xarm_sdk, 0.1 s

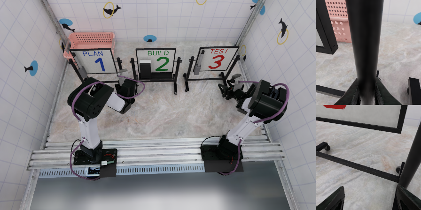R 364 -376 79, 87 41 -28, 42 -91 -2, 59. L 416 188 82, 93 25 -26, 25 -97 0, 16. Camera -200 29 881, 48 -3 -88, -4 -100 2
right.set_servo_cartesian([364.1, -375.9, 78.5, -176.7, -74.0, 21.7])
right.set_gripper_position(541)
left.set_servo_cartesian([415.7, 187.5, 81.8, -179.3, -74.9, 14.0])
left.set_gripper_position(146)

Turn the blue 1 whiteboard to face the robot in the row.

right.set_servo_cartesian([364.0, -375.9, 78.5, -176.3, -73.9, 21.4])
right.set_gripper_position(535)
left.set_servo_cartesian([413.9, 187.5, 77.8, -177.7, -74.0, 11.8])
left.set_gripper_position(367)
